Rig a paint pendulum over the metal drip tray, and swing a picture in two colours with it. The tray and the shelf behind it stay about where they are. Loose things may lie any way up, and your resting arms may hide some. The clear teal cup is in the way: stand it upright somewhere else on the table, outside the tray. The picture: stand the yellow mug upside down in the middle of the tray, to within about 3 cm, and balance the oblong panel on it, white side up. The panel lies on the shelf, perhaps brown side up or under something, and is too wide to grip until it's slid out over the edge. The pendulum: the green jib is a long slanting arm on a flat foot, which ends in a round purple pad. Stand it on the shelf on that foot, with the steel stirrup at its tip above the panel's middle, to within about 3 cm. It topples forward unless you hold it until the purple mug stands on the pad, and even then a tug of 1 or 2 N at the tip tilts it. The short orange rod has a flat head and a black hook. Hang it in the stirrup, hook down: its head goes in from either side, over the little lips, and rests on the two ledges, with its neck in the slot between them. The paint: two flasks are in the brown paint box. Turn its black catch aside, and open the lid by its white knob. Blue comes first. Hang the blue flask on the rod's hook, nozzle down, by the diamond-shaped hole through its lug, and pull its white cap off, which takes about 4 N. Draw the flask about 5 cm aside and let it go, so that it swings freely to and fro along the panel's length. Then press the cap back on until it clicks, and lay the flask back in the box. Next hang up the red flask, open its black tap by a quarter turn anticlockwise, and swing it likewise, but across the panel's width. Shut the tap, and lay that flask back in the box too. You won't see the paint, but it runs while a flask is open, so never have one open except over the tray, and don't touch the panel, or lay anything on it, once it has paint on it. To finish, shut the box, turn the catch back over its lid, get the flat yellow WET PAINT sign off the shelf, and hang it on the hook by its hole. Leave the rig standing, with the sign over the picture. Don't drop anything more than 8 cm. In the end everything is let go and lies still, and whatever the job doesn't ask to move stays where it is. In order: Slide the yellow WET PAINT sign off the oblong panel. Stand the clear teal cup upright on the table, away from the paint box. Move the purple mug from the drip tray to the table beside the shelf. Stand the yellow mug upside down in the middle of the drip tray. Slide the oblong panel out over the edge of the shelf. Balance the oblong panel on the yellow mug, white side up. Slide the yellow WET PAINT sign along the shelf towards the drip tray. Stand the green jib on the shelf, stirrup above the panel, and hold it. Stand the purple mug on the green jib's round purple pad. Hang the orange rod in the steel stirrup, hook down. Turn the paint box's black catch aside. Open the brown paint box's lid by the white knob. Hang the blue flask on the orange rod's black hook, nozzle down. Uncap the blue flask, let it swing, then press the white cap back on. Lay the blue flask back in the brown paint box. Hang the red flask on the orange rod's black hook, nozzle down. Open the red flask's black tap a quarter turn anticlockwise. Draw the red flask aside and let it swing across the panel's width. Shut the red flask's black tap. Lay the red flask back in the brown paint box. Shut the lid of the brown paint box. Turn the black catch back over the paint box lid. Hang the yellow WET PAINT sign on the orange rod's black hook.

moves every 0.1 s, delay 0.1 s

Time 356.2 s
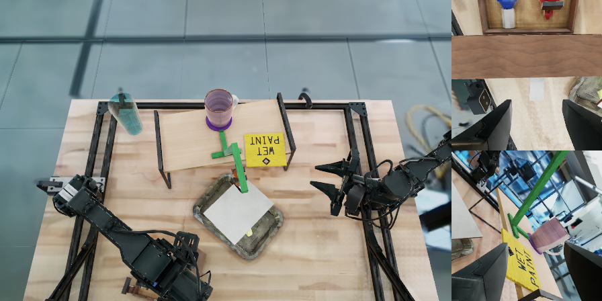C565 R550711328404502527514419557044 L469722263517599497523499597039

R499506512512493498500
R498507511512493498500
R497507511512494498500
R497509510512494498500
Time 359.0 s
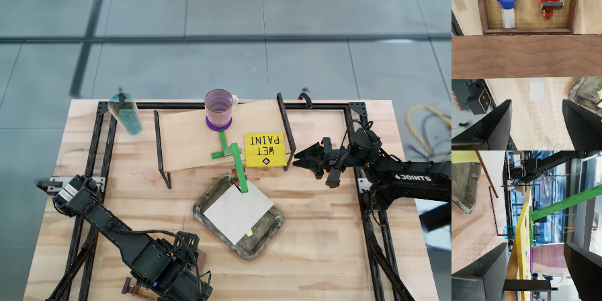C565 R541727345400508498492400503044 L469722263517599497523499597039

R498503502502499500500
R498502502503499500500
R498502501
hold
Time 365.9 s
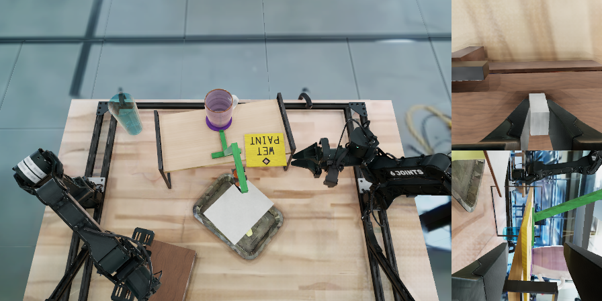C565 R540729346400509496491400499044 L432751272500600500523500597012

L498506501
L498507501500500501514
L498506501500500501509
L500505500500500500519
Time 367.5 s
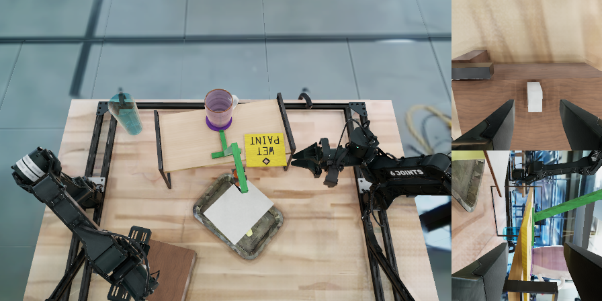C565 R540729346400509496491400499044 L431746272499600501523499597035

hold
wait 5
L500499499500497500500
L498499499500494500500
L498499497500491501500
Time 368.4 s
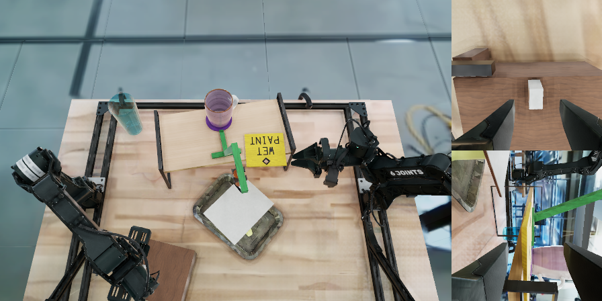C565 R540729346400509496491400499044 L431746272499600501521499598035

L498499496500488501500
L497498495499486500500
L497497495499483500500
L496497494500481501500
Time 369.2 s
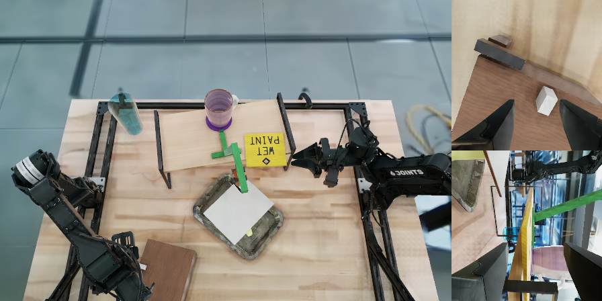C565 R540729346400509496491400499044 L429743268499600501471499596035

L495497492500476501500
L495496492499475501500
L494496491499475500500
L494497492500475501500
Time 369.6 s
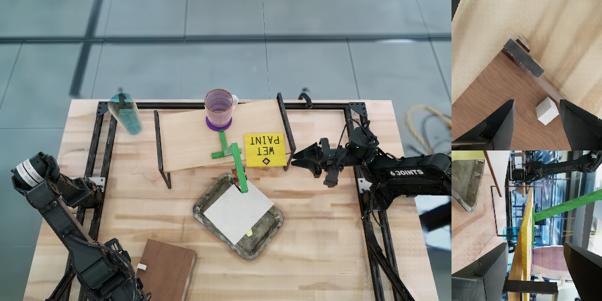C565 R540729346400509496491400499044 L427742264499600501440499580035

L494497492500476501500
L494496493500477501500
L494497493500478501500
L496497493500479501500
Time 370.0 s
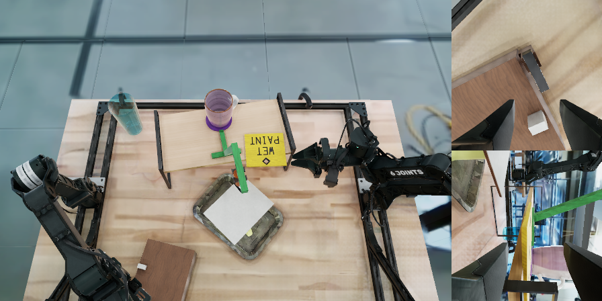C565 R540729346400509496491400499044 L424740261499600501418499557035

L496498493500480501500
L495498494500482500500
L495498495500484500500
L496498496500487501500
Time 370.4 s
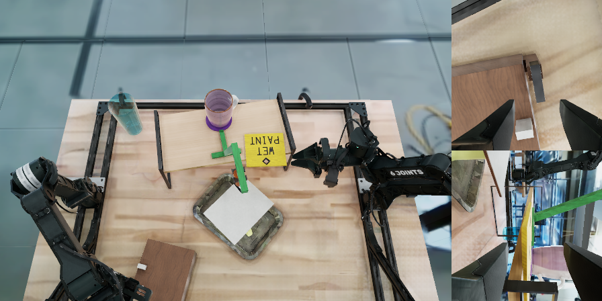C565 R540729346400509496491400499044 L423740259499600501407499537035

L498499497500489501500
L498499497500492500500
L499500498500495500500
hold
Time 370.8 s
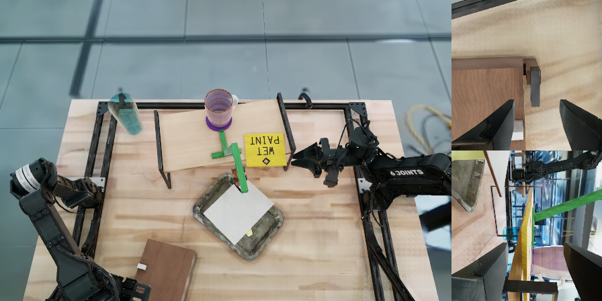C565 R540729346400509496491400499044 L422739257499600501403499523035

hold
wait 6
L499504500500500500494
L499508500500500500494
L500512500
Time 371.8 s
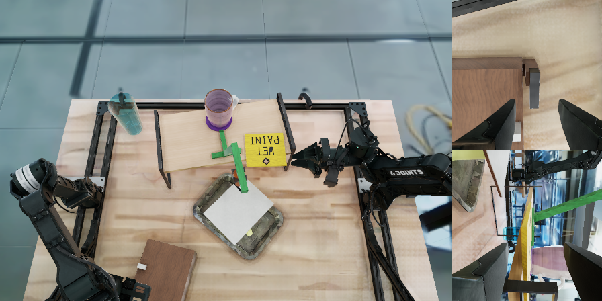C565 R540729346400509496491400499044 L422740258499600501403499523032

L500514499
L500511500
L500510500
L500511500
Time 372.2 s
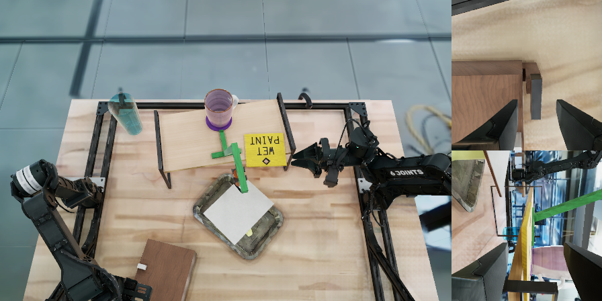C565 R540729346400509496491400499044 L422745258499600501403499523030

L499513500
L499510500
L500509499
L500509500
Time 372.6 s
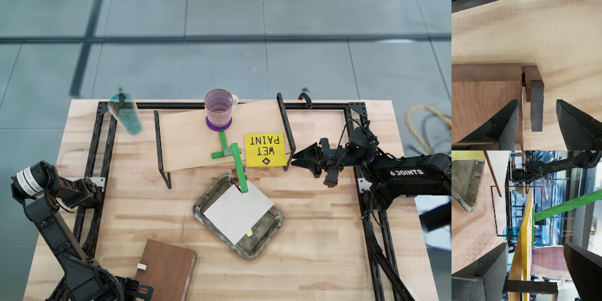C565 R540729346400509496491400499044 L422749257499600501403499523030

L500509500
L500505500500500500494
L500502501500500500494
L500500500500500500488
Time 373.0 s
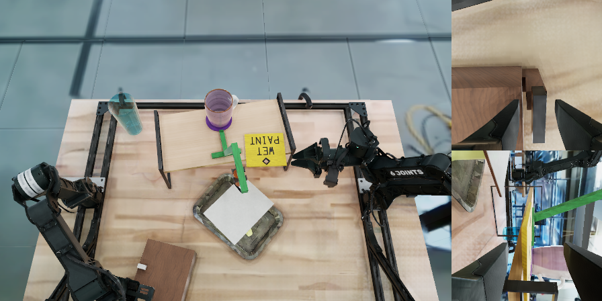C565 R540729346400509496491400499044 L421752257499600501403499523025

L500500500500499500488
L500500500500499500488
L500500500500500500491
L500500500500500500495
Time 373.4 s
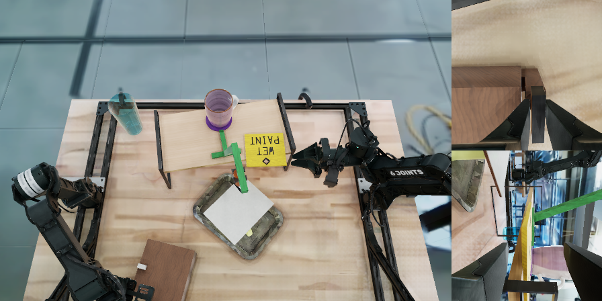C565 R540729346400509496491400499044 L421752257499600501403499523011

hold
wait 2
L500500500500504500500
L500500500500507500500
L500500500500514500500
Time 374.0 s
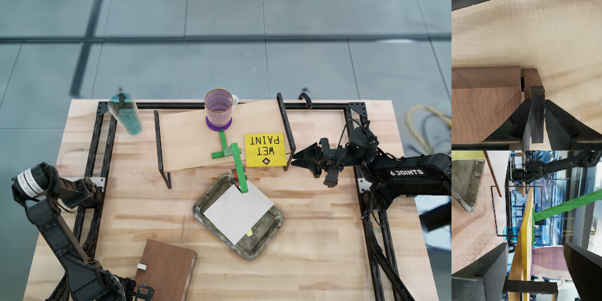C565 R540729346400509496491400499044 L421752257499600501404499527010

L500500500500519499500
L500500500500525499500
L500500500500530499500
L500500500500532499500
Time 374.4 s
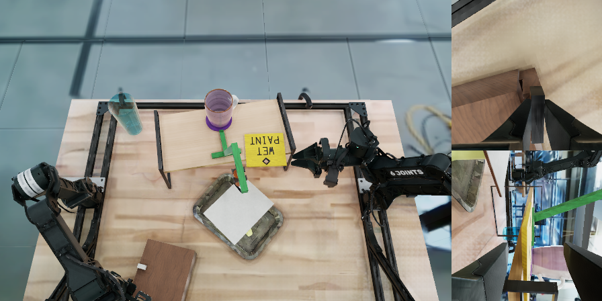C565 R540729346400509496491400499044 L421752258499600501418499557010

L500500500500533499500
L500500500500533499500
L500500501501533499500
L500500501501533499500
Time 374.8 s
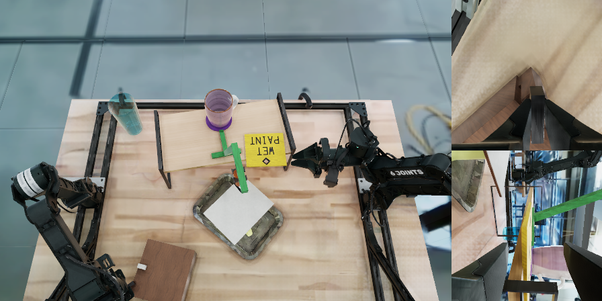C565 R540729346400509496491400499044 L421752258499600501452499587010

L500500500500533499500
L500500500500533499500
L500500500500533499500
L500500500500532499500
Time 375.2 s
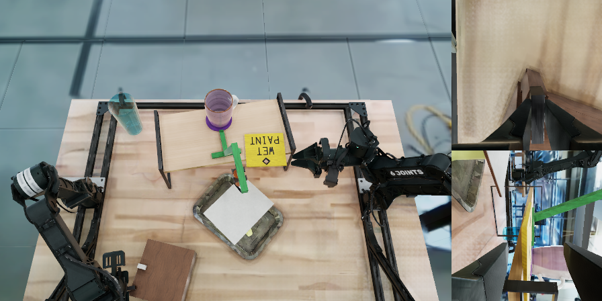C565 R540729346400509496491400499044 L421752258499600501496499600010

L500500500500533499500
L500500500500520499500
L500500501500507499500
L500500500500499500518
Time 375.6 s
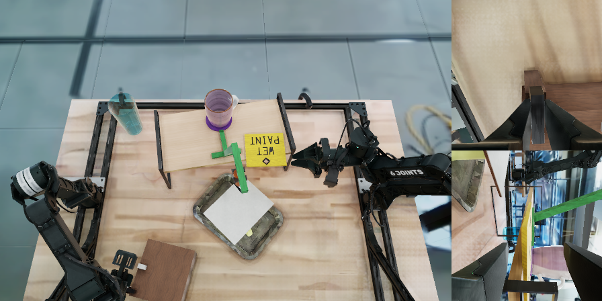C565 R540729346400509496491400499044 L421752258499600501524500597010

L500500500500500500518
L499500500500500500513
hold
hold
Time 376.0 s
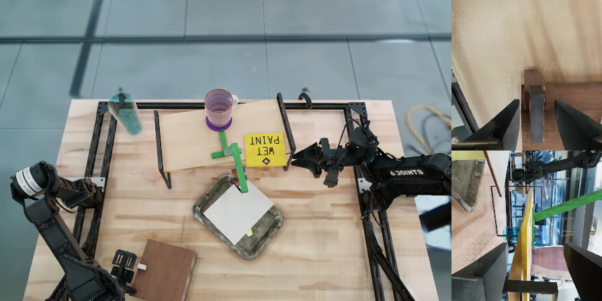C565 R540729346400509496491400499044 L421752258499600501524499597027

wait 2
L500496500
L500493499
L500489500
L500486500
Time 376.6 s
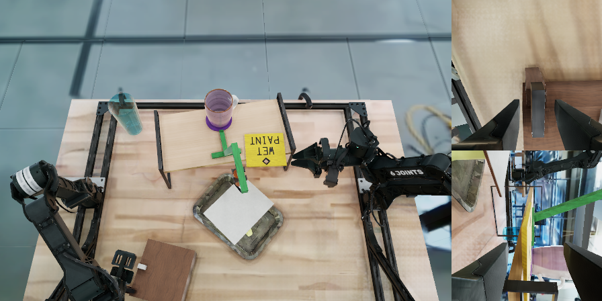C565 R540729346400509496491400499044 L422749257500600500524500597027

L500485500
L499485500
L500491500
L500497500
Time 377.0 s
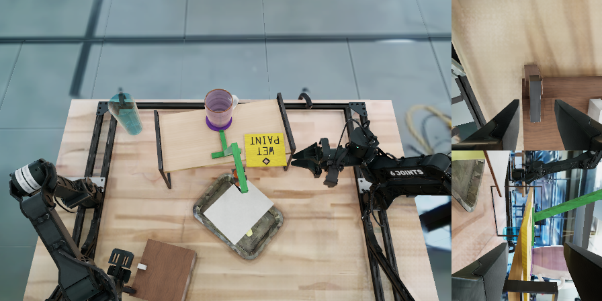C565 R540729346400509496491400499044 L421744257499600501524500597027

hold
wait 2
R497500501
R494500500
R490500500500499500500
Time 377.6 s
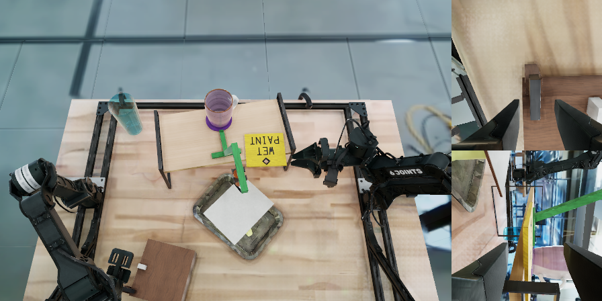C565 R539729346400509496491400499044 L421744257499600501524500597027

R489500501
R491500500
R492500500
R492500500
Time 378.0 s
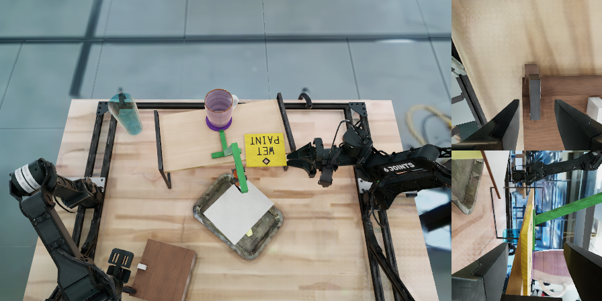C565 R535729346401509495491400499044 L421744257499600501524500597027

R492500500
R493500500
R495499501
R496499500
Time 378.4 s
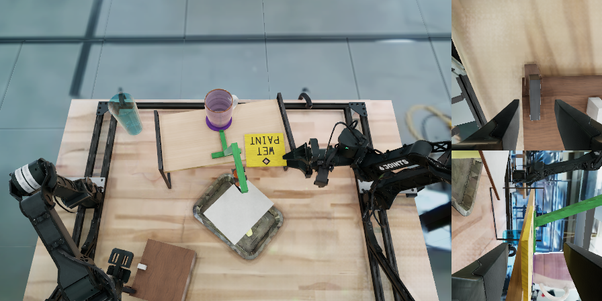C565 R533730346401509495491400499044 L421744257499600501524500597027

R496500500
R495500500
R495500500
R495499500
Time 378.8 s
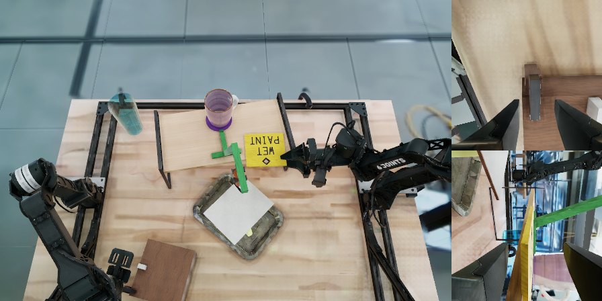C565 R531730346401509495491400499044 L421744257499600501524500597027

R497499500
R499500501500499501460
R500500500500499501460
R500499500500500500468
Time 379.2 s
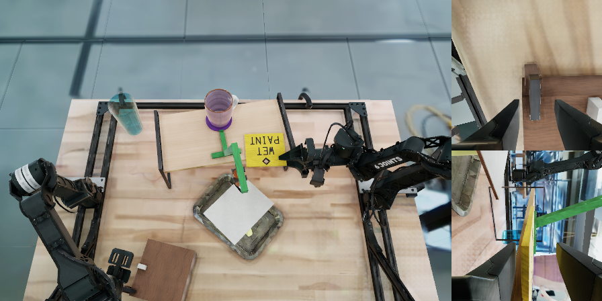C565 R530730346400509495491400499022 L421744257499600501524500597027

R500500499500500500488
hold
hold
hold
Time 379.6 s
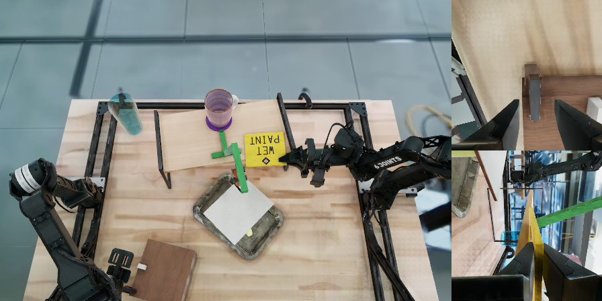C565 R530729346400508495492400499005 L421744257499600501524500597027

R500499500
R500498500
R499493500
R499489500
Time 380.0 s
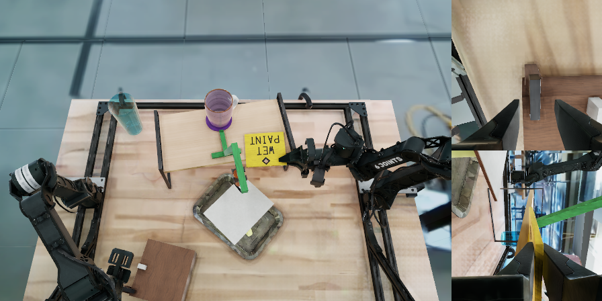C565 R530729346400508495492400499005 L421744257499600501524500597027

R500492500
R500497500
hold
hold
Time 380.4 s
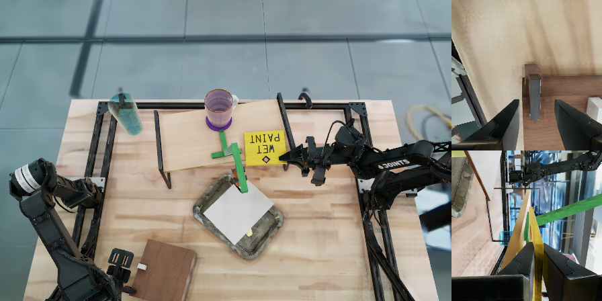C565 R530727346401509495492400499005 L421744257499600501524500597027

hold
R499497494 L501498501499499501500
R498496489499500500496 L502498503498497502500
R499497490 L502498503498497501500
R499496491 L502498503497497501500
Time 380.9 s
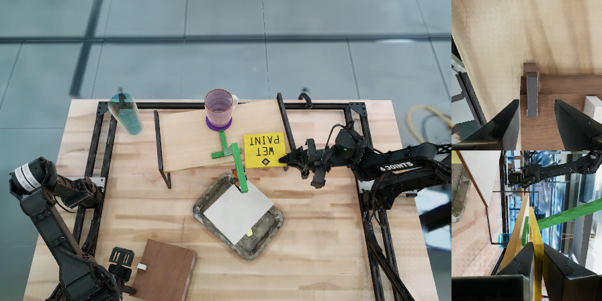C565 R530726343401508495492400500005 L422743258499600499522501598027

R498495489499500500496 L502498504497497501500
R497495486498499500496 L503498504497497502500
R497494486 L503498504497497502500
R497494486498499500496 L503497504496497501500
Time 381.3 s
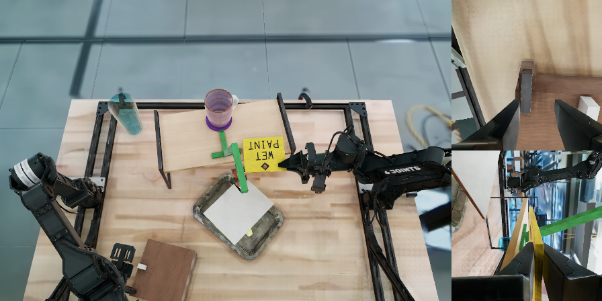C565 R529724338401509494491400501005 L423743260497600495518505598027

R498494489 L502497504497497501500
R498494488498500500496 L502497503497497502500
R497493488497500501496 L503497504497496502500
R497493487497499501496 L502497505496496502500
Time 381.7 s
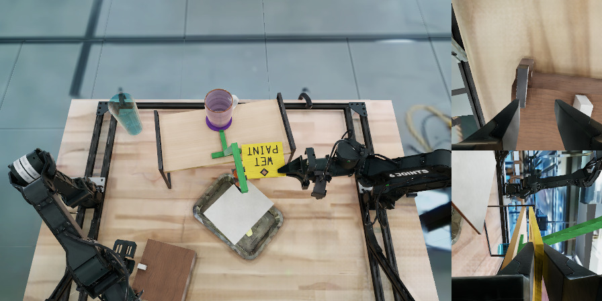C565 R528722333401509493491400503005 L424741261495599491513510599027

R497492487497499500496 L503498505496496501500
R497493487497499500496 L503498504496496501500
R497492488497499500496 L503498504497497502500
R497492488497499501496 L503497504497497502500
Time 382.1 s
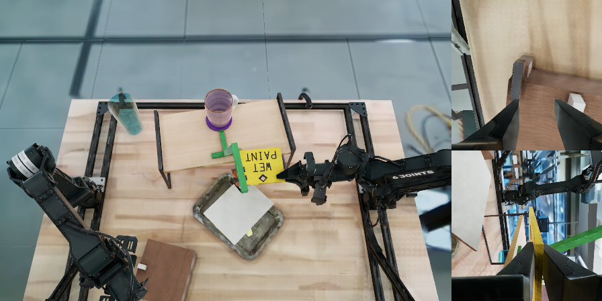C565 R526720328401509492491401507005 L425740263494599485507516599027

R497493488 L502497503497497502500
R497493489496499500496 L502497505497496502500
R497491488495498500496 L503497505496496502500
R497491488494498500496 L503497505495496502500
